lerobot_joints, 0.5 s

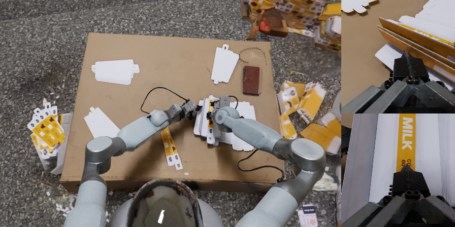R joints 14 47 -79 81 125 -19 35, 573 -215 47, 38 8 -92, -2 -100 -9, 0. L joints 7 -82 62 -43 -58 -6 14, 623 -170 38, 46 -75 -48, -86 -52 -1, 0. Camera 70 0 1389, 35 0 -94, 3 -100 1
{"right_j1.pos": 14.0, "right_j2.pos": 47.0, "right_j3.pos": -78.8, "right_j4.pos": 81.5, "right_j5.pos": 125.1, "right_j6.pos": -19.4, "right_j7.pos": 34.8, "right_grip.pos": 0, "left_j1.pos": 7.2, "left_j2.pos": -82.0, "left_j3.pos": 61.9, "left_j4.pos": -42.7, "left_j5.pos": -58.4, "left_j6.pos": -5.7, "left_j7.pos": 13.5, "left_grip.pos": 0}

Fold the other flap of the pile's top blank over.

{"right_j1.pos": 14.9, "right_j2.pos": 47.2, "right_j3.pos": -78.6, "right_j4.pos": 81.6, "right_j5.pos": 126.3, "right_j6.pos": -21.2, "right_j7.pos": 34.9, "right_grip.pos": 0, "left_j1.pos": 7.1, "left_j2.pos": -80.6, "left_j3.pos": 62.0, "left_j4.pos": -46.5, "left_j5.pos": -58.3, "left_j6.pos": -5.1, "left_j7.pos": 13.4, "left_grip.pos": 0}
